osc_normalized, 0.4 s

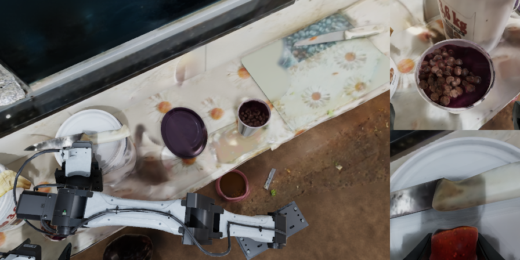R 386 137 192, 76 -25 -60, -42 -89 -17, 34. L 234 301 171, 70 -44 -56, -55 -84 -1, 98. Camera 100 -27 957, 28 -15 -95, -46 -89 0

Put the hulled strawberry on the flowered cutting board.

[-0.044, -0.112, 0.169, 0.002, 0.010, 0.056, 0.33, 0.000, 0.000, 0.000, 0.000, 0.000, 0.000, -1.00]
